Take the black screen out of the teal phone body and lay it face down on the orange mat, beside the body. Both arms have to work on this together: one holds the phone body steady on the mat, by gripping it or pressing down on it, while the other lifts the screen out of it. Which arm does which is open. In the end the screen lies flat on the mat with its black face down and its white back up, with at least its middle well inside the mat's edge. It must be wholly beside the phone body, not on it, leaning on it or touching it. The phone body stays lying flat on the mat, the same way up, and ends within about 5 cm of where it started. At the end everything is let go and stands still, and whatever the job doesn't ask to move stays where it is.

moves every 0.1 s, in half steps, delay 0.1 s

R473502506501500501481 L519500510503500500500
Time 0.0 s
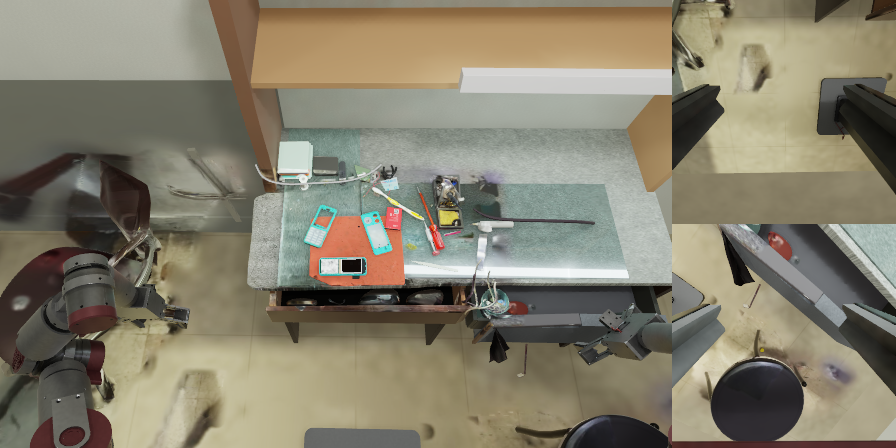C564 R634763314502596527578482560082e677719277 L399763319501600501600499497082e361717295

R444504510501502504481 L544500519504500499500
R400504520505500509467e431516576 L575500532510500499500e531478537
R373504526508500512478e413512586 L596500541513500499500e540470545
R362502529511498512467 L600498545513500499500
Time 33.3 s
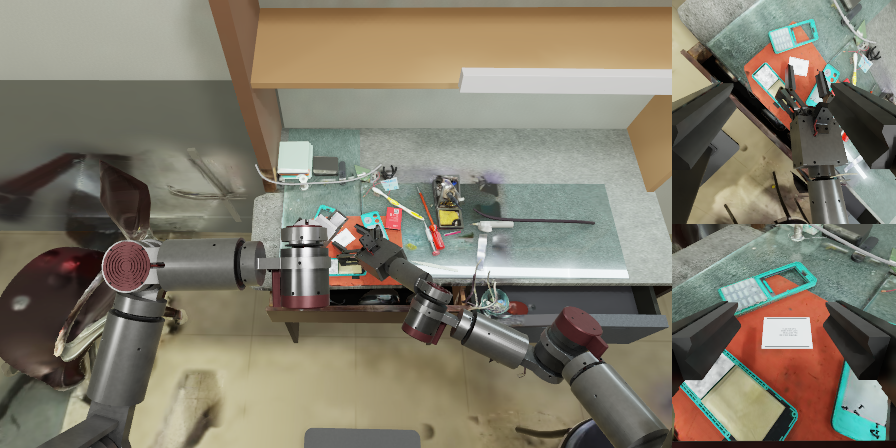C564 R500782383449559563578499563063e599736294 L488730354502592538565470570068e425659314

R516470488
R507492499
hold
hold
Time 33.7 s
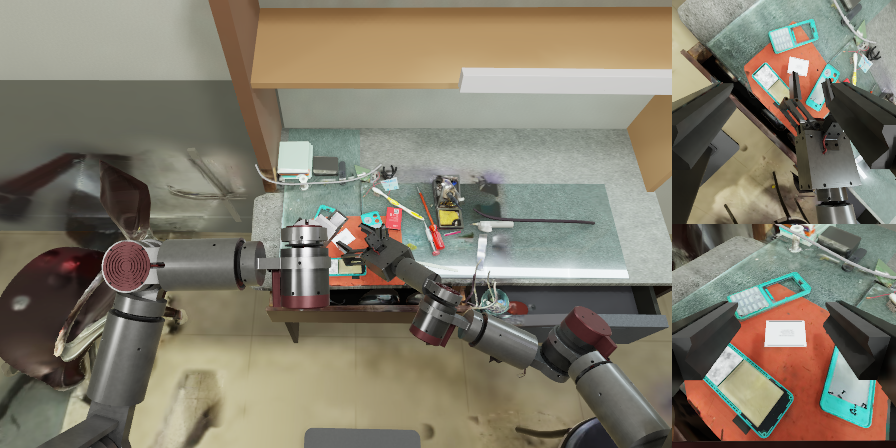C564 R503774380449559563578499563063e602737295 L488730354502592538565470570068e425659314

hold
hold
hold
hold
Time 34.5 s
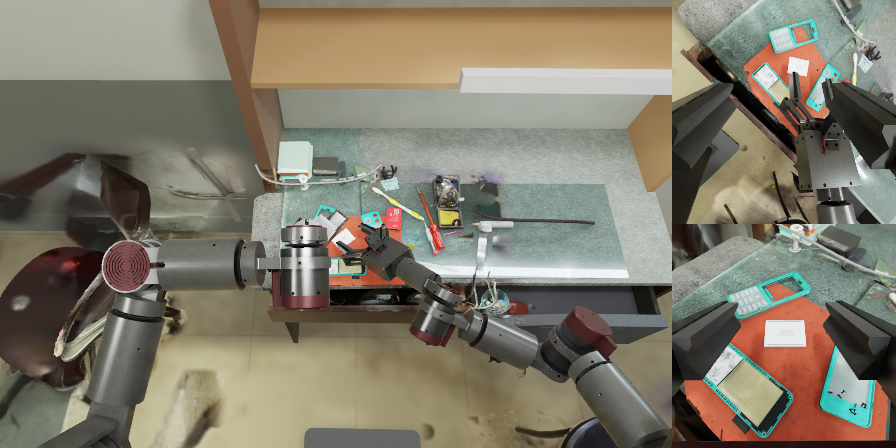C564 R503774380449559563578499563063e602737295 L488730354502592538565470570068e425659314

hold
hold
hold
hold
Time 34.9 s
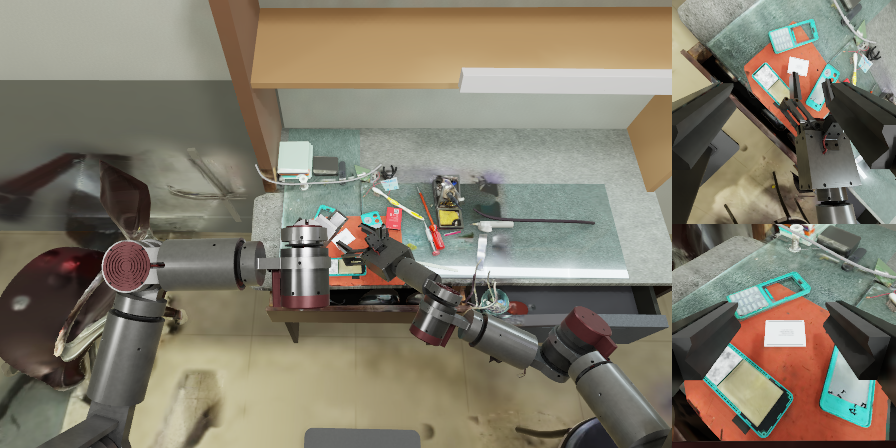C564 R503774380449559563578499563063e602737295 L488730354502592538565470570068e425659314

done
